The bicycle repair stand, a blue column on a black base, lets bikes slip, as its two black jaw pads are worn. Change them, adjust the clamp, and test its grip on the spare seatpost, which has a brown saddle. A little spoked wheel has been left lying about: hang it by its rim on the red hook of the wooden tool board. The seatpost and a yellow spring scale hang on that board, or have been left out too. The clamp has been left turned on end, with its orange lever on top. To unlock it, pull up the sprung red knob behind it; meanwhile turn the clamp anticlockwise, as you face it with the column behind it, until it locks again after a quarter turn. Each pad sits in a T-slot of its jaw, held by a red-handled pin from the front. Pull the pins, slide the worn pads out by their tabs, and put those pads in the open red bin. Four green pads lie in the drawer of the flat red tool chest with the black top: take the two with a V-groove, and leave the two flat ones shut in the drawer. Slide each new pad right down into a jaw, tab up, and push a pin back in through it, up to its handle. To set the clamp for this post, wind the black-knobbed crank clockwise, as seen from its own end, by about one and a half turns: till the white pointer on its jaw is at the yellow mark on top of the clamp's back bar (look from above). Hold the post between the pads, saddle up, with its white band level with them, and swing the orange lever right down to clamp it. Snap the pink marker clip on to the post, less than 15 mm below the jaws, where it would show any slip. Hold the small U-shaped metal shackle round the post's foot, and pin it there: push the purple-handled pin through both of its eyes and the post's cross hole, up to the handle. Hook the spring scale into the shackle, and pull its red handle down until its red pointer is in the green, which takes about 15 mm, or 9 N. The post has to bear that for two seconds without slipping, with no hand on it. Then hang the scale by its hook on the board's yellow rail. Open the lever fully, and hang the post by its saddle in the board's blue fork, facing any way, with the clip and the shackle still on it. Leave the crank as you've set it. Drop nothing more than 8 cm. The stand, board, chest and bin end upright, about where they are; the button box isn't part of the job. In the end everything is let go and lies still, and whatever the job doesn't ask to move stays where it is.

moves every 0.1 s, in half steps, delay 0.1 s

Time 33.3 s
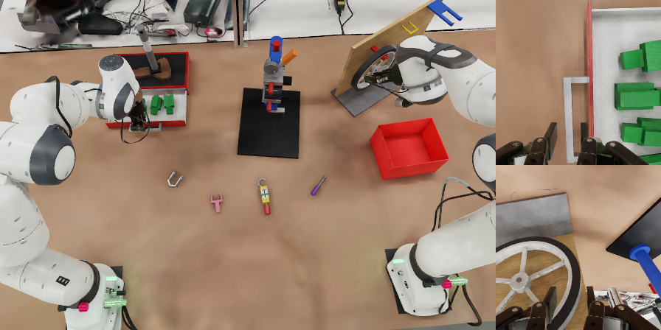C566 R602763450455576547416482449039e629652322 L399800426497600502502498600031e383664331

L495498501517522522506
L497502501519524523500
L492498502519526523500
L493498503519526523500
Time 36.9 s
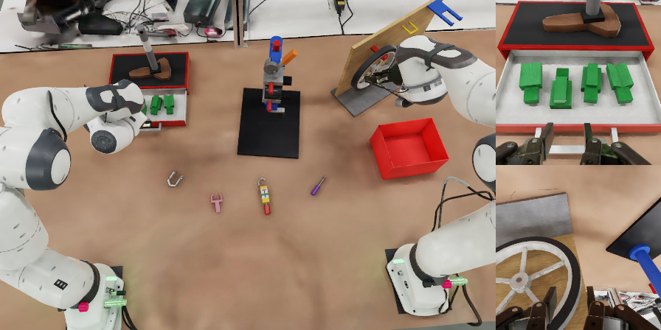C566 R602763450455576547416482449039e629652322 L397797429500576565600498502038e383661328

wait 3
L509498505
L516498508497498501500
L536498517493494503500
L549500523491492504500
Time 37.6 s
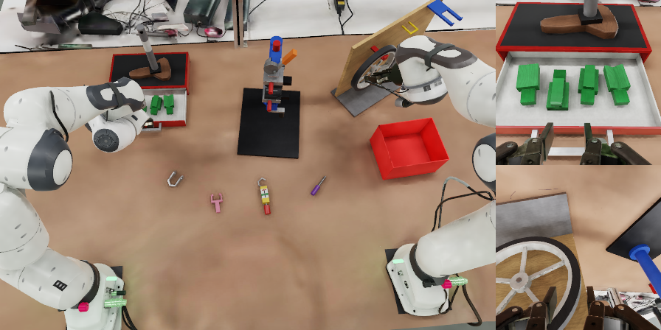C566 R602763450455576547416482449039e629652322 L399796430499577564600498503038e385661328

L560500529492492502500e561520504
L549502523492492502500e553518497
L520500514495494501500
L509496508
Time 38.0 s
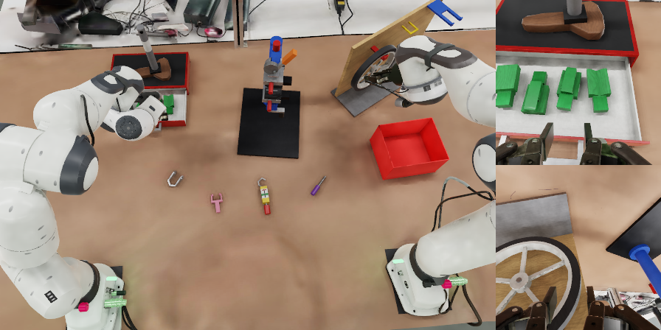C566 R602763450455576547416482449039e629652322 L409796435495580560600499509038e395665328

L528502512497498501500
L534508518
L537510520496496502500
L520506510
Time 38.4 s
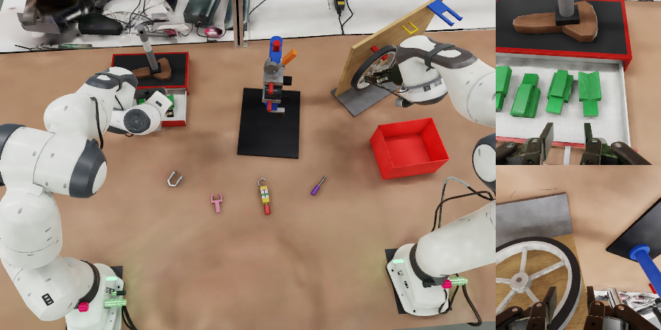C566 R602763450455576547416482449039e629652322 L414797437494581558599500511038e399666328

L514504508
L513504510501498498500
L519508511
L517510510
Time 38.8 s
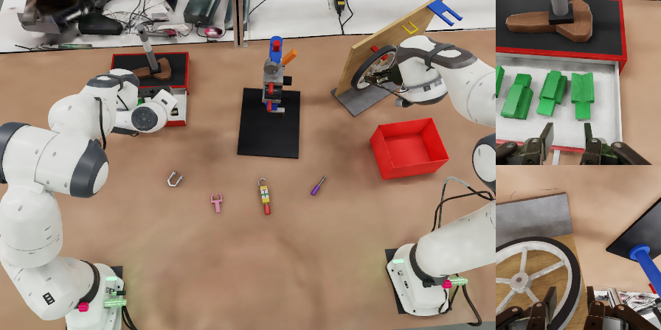C566 R602763450455576547416482449039e629652322 L417798439493582557599500512038e400667329

L515506509
L511504509500498500500
L513506510
L512506507
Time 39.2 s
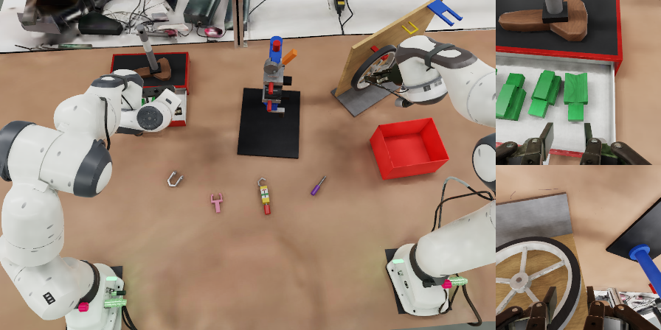C566 R602763450455576547416482449039e629652322 L420799440492582557599500514038e401668330

L507504504
hold
hold
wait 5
L499510509
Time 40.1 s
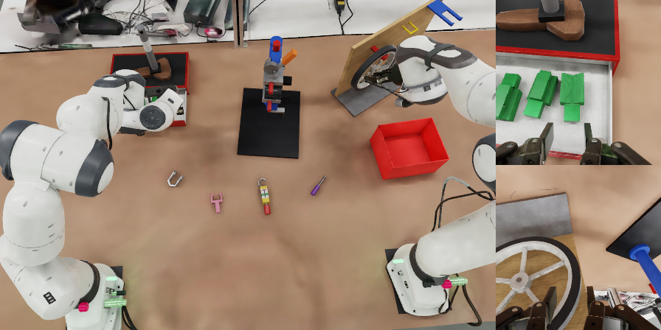C566 R602763450455576547416482449039e629652322 L421800441492582557599500514038e402670331

L500520516
L499534525498500499500
L500540528
L498534527
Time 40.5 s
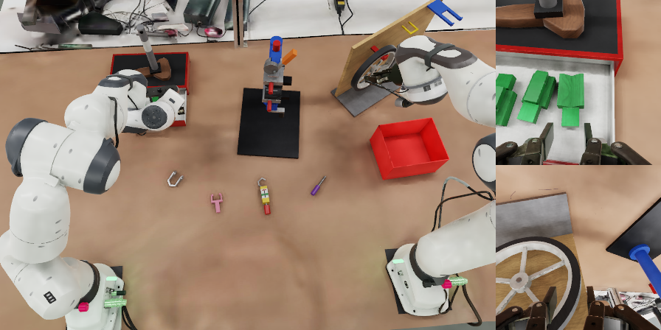C566 R602763450455576547416482449039e629652322 L421805444492582557599501514038e404673334

L499528521
L501522517
L499522518
L499514513498500499462
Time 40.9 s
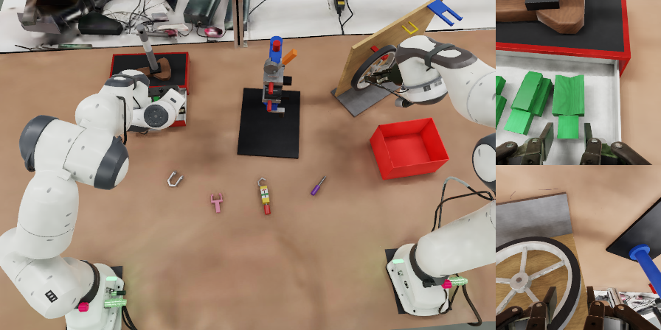C566 R602763450455576547416482449039e629652322 L420811448492582557599501514038e405679338

L500504504498500499462
L500498500500500500466
L499498497500500500475
L501500498500500500476
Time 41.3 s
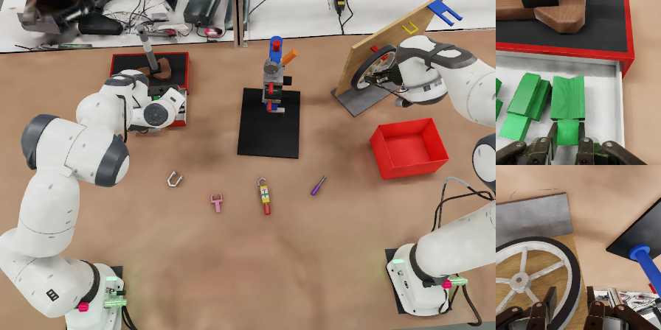C566 R602763450455576547416482449039e629652322 L420812449492582556599500513025e405680340

L498498499500500500476
hold
hold
hold
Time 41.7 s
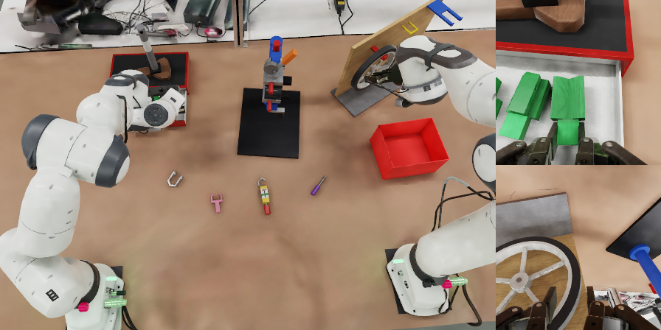C566 R602763450455576547416482449039e629652322 L420812449492582556599500513025e405680340

hold
L500490500
L500480500
L500456500
L498440499
L498426499
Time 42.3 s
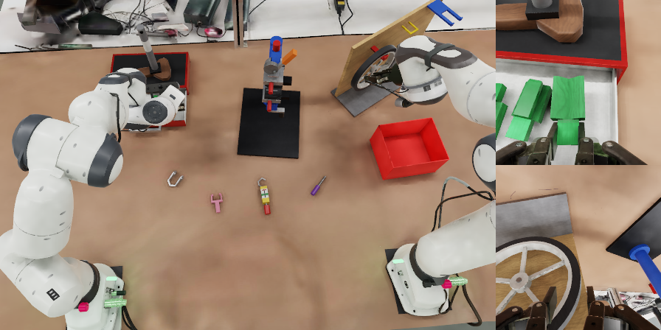C566 R602763450455576547416482449039e629652322 L420805450492582557599500513025e402676338

L499428497
L500462496
L499492497
L501512498
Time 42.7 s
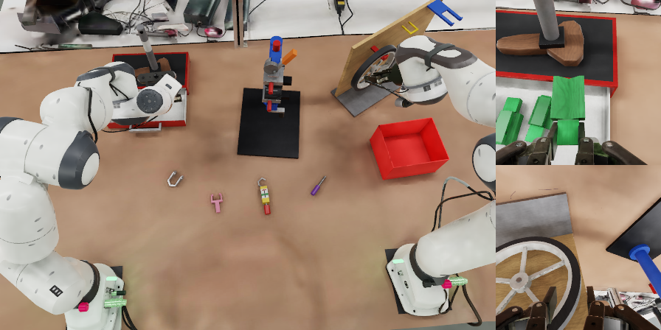C566 R602763450455576547416482449039e629652322 L420793449492582557599500513025e394668333

L502504504
L502498504
hold
hold
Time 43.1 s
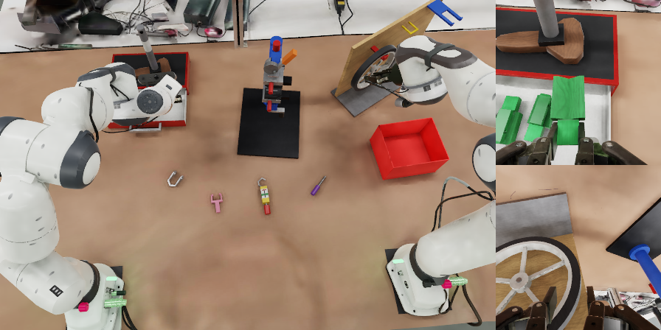C566 R602763450455576547416482449039e629652322 L420794449492582557599500513025e394668333

hold
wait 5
L505500499501506503490
L512498496501512505490
L526496488504522512490
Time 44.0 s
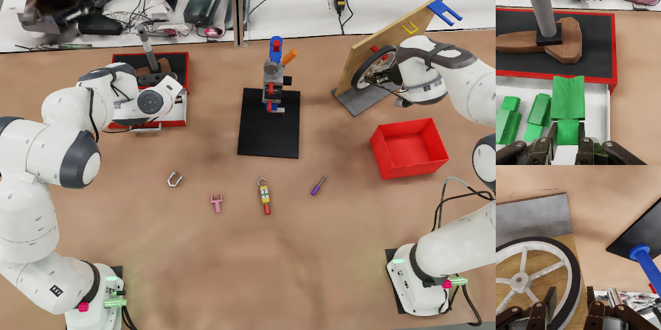C566 R602763450455576547416482449039e629652322 L421794449493582557599502511025e395668333

L532492482506530517490
L539492477506532517490
L535492477504532516490
L531490479504532516490
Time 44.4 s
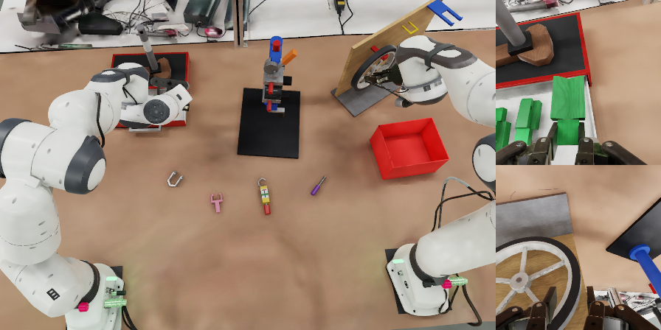C566 R602763450455576547416482449039e629652322 L429793445496579561598514489025e398668331

L533490480505532519490
L536490479505532519490
L537490478505532519490
L533490480506532517490
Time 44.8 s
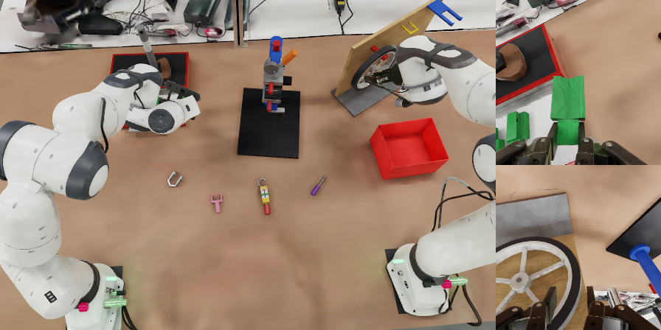C566 R602763450455576547416482449039e629652322 L436792441500577563590528466025e400667328

L533490480506532517490
L536492479504532516490
L537490478503534518490
L534490478503534518490
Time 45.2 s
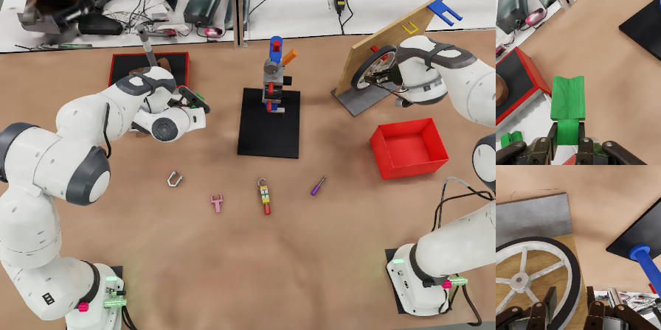C566 R602763450455576547416482449039e629652322 L444791437506576565574540447025e402666326

L534490478506532517490
L536492479506532517490
L538492479505532519490
L540492480505532519490
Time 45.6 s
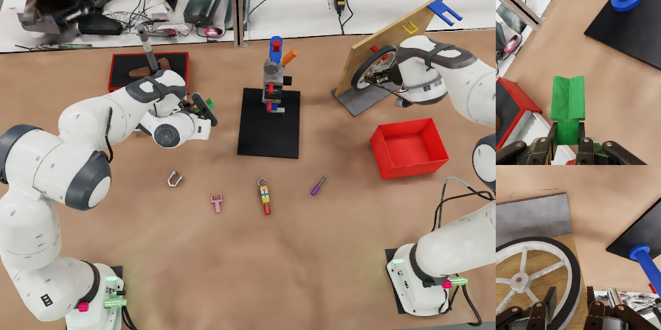C566 R602763450455576547416482449039e629652322 L452789432512574566553551432025e403666324

L541492478506532517490
L546494478509532517490e500498496
L548494478509532517490e503498495
L548496478509532520490
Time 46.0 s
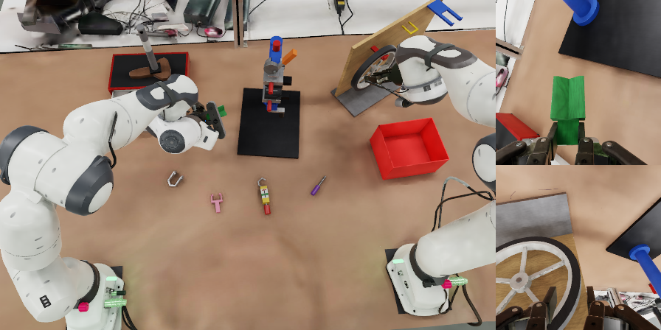C566 R602763450455576547416482449039e629652322 L462788428518573566528561425025e405666322

L551496477509532520490
L556498477510530518490
L556500477513530517490
L557498478513530517490
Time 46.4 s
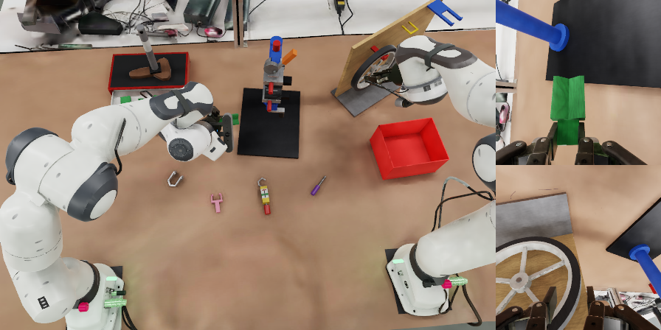C566 R602763450455576547416482449039e629652322 L474787423523571566501568427025e408666321

L560498478513530517490
L556500480510528518490
L544500485510524515490
L533500487507518511490e503504502
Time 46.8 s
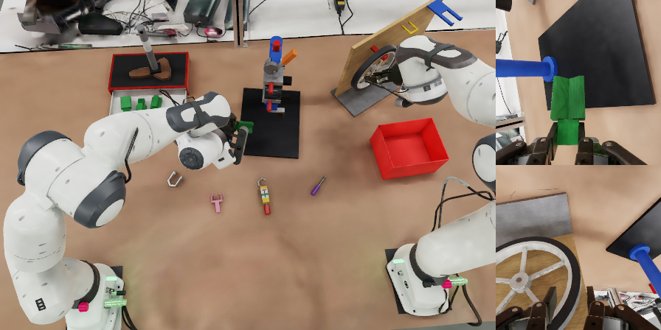C566 R602763450455576547416482449039e629652322 L486787418529568567477573436025e412668319

L516498493504510505490e497500505
L512500496502508504490
L513498494503510507490
L521498492503510507490
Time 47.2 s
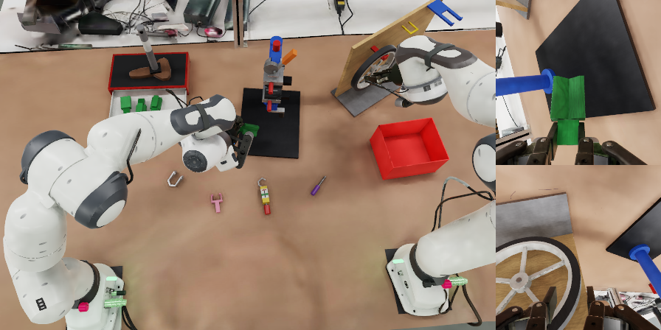C566 R602763450455576547416482449039e629652322 L490787416531568567468574440025e413669319

L516500493504508505490
L512500496504506505490
L510500495502508504490
L513500494502508504490
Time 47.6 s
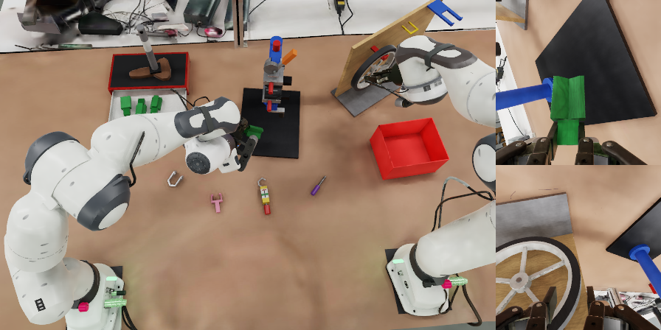C566 R602763450455576547416482449039e629652322 L494787415533567567462574444025e414669319

L511500497502506504490
L505500499
hold
hold
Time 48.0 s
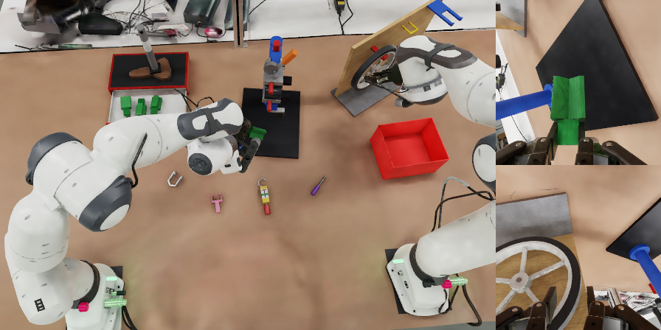C566 R602763450455576547416482449039e629652322 L496787414534567566459574447025e415670318

hold
hold
L526500488504514509490
L553500478511528516490
L568500476513530517490
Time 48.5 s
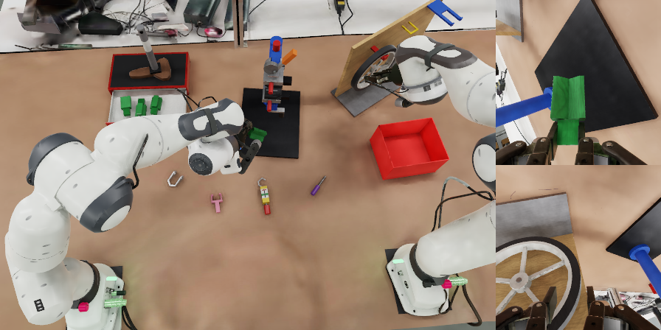C566 R602763450455576547416482449039e629652322 L499787413535567565451573452025e416670318

L562502479513530517490
L555500482512530519490
L554498484513530517490
L554502484514528515490
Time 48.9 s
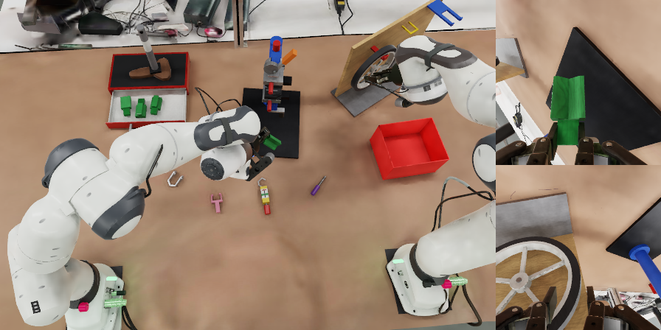C566 R602763450455576547416482449039e629652322 L512787407541566563433569473025e422674316

L554504484516530516490
L550502486516530516490
L547502488516528516490
L546504490519528516490
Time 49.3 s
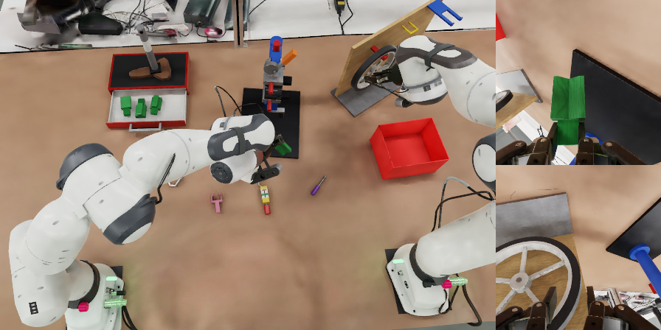C566 R602763450455576547416482449039e629652322 L523788404547564561421561497025e427678315

L546506490520528514490e511520509
L542506492520528514490e508518514
L538506495520528514490
L541506494520528514490
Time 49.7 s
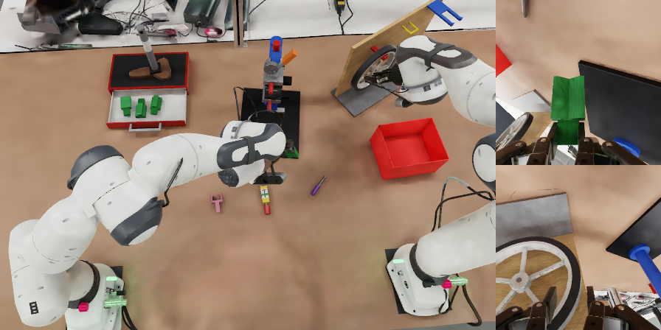C566 R602763450455576547416482449039e629652322 L532789401552561560416550523025e430682316

L546508490520528514490
L545506492520528514490
L542504492520528514490
L542504492520528514490
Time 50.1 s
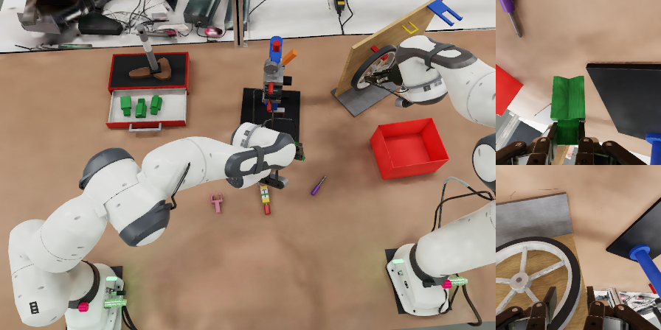C566 R602763450455576547416482449039e629652322 L541790399558558557419535547025e433688317

L542506492520528514490
L542508492520528514490
L542506492520528514490
L542506492519528516490e500532531
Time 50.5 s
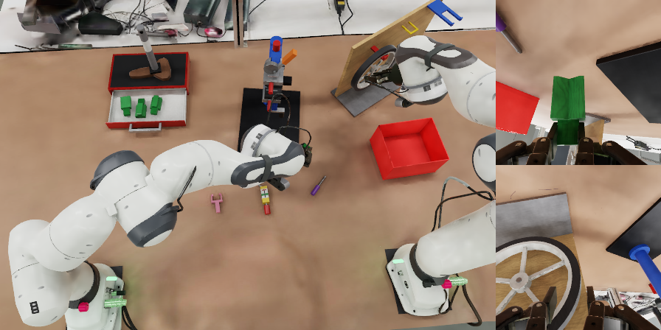C566 R602763450455576547416482449039e629652322 L550791397563556553428517567025e436694318

L543506491517528515490e500536535
L532512501514522511490
L526520499511518509490
L521528489507510504490
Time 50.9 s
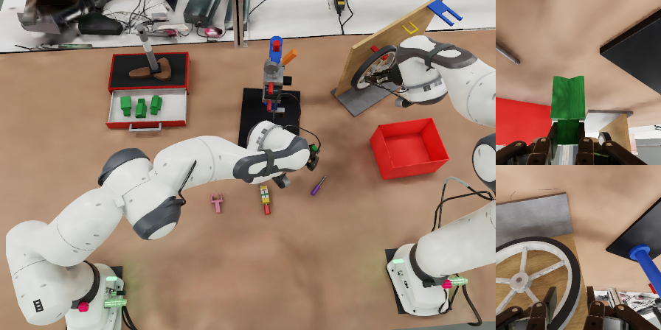C566 R602763450455576547416482449039e629652322 L557793396567556548441501581025e436700323

L509524496
L499518506e487506525
L500508504e484500527
L498506508
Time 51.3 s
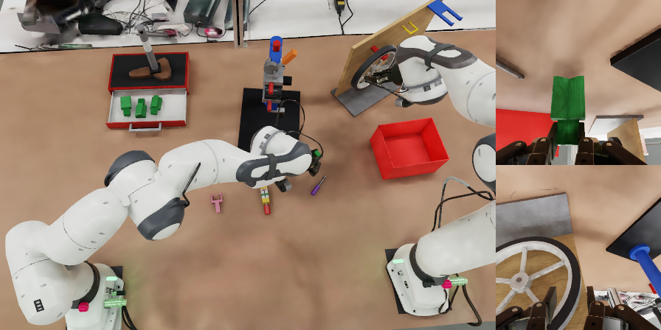C566 R602763450455576547416482449039e629652322 L559799395568556547443499582025e438705324

L498508503
L506510490
L504514498
L497514505
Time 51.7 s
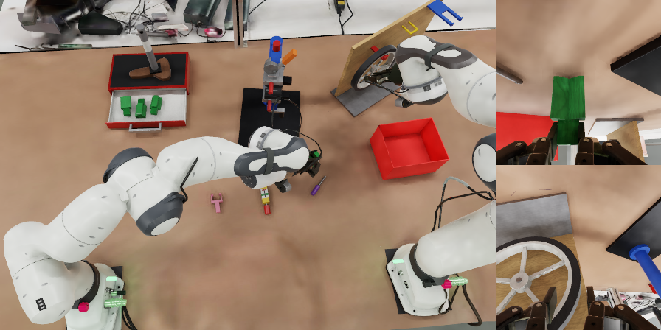C566 R602763450455576547416482449039e629652322 L559801395567556548443499582025e436705327

L501508503e490506517
L499508502e491504515
L496508502
L497508501
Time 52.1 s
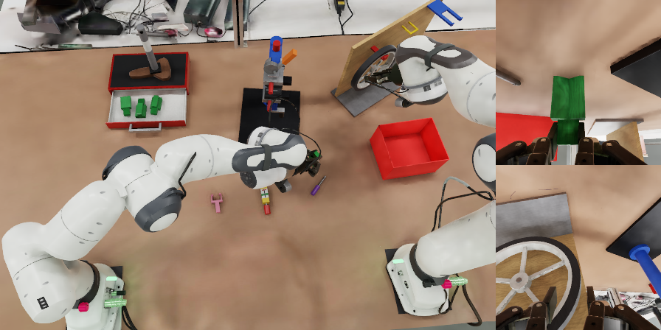C566 R602763450455576547416482449039e629652322 L559801395568556548443499582025e435706328

L498508499
L498508499
L498508499
L498508499
L498508499
L498508499
L498508499
L498508499
L498508499
L498508499
L497508498500502500516
L497506498500502500516
